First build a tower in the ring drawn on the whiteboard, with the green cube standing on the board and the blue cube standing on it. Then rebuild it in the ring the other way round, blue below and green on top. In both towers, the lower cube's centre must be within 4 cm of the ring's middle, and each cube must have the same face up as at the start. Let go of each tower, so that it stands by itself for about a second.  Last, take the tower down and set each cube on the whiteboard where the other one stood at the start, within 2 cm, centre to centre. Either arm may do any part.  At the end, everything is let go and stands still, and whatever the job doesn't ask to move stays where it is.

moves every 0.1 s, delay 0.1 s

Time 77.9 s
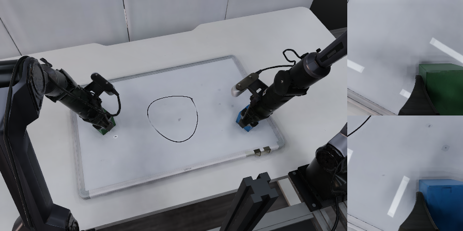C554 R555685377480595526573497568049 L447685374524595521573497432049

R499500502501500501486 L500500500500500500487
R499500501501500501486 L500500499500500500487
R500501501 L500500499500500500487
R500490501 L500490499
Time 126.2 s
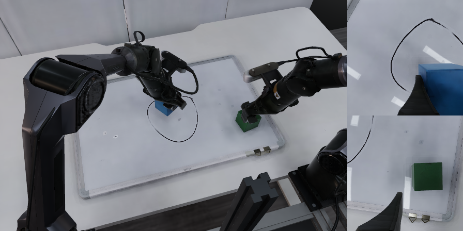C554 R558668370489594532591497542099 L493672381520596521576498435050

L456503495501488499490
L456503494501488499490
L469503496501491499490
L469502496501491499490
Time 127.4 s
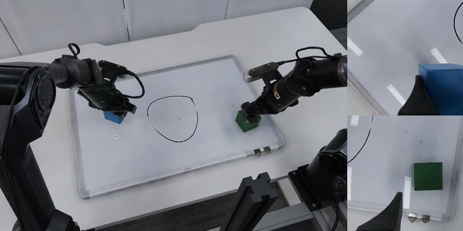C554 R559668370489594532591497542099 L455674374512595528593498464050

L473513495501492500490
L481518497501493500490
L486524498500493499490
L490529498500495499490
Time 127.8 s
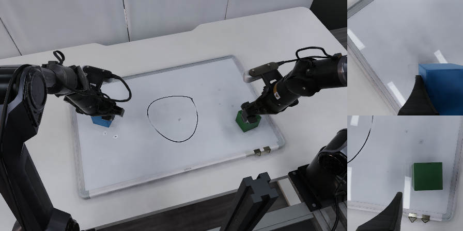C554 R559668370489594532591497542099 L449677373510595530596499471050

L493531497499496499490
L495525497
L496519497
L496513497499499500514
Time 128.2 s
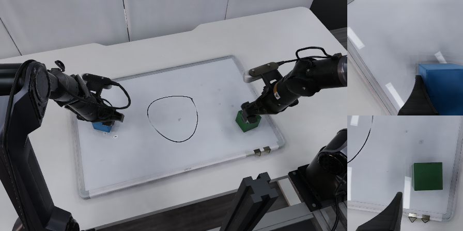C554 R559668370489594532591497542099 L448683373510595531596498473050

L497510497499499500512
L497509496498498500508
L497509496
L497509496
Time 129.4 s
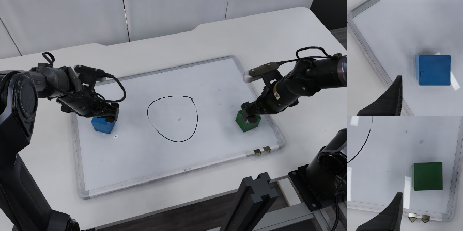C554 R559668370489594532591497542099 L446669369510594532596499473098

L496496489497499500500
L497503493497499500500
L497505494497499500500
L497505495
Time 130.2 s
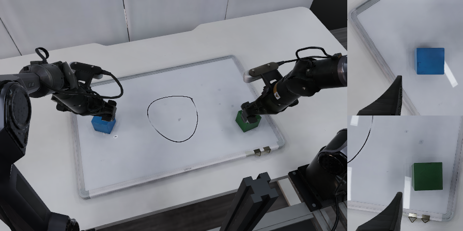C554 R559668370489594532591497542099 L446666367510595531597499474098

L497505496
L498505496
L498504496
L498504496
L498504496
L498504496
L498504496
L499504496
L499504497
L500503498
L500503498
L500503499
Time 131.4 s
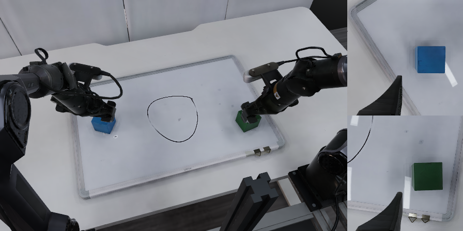C554 R559668370489594532591497542099 L445667367510595530597498474098

L499503499
L499502499
L500502499
L500503499
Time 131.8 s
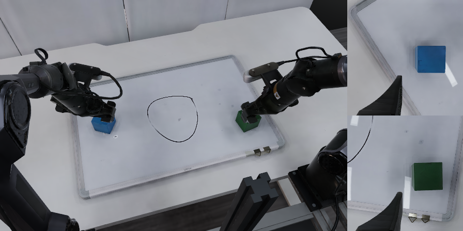C554 R559668370489594532591497542099 L445667366510595530597498474098

L500502499
L500502499
L500502499
L500502499
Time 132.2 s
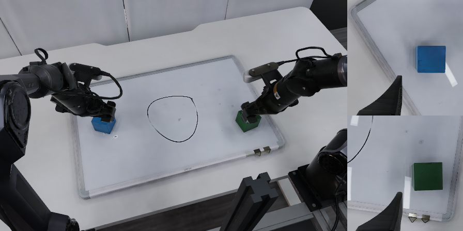C554 R559668370489594532591497542099 L445667366510595530597498474098

L500502499
L500502499
L500502499
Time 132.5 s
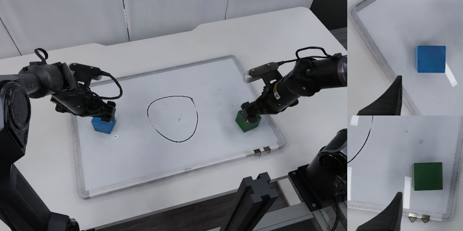C554 R559668370489594532591497542099 L445667366510595530597498474098

L500502499
L500502499
done
